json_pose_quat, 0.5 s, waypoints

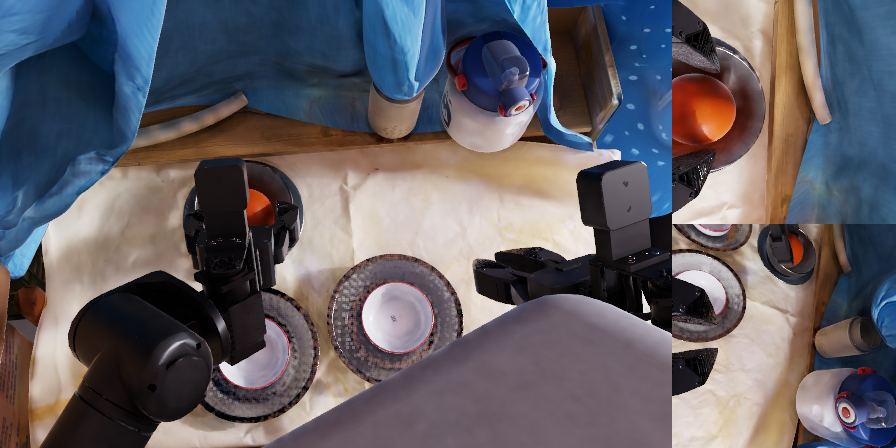R 314 -189 155, 56 23 -80, 11 -97 -20, 22. L 488 53 47, 70 -13 -70, -18 -98 0, 75. Camera 139 28 887, 33 -9 -94, -26 -97 0
{"right": {"position": [0.314, -0.189, 0.155], "rotation": [0.112, -0.948, -0.023, -0.297], "gripper": 0.022}, "left": {"position": [0.488, 0.053, 0.047], "rotation": [0.036, 0.919, -0.084, 0.384], "gripper": 0.075}}

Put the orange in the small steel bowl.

{"left": {"position": [0.482, 0.054, 0.064], "rotation": [0.033, 0.919, -0.086, 0.383]}}
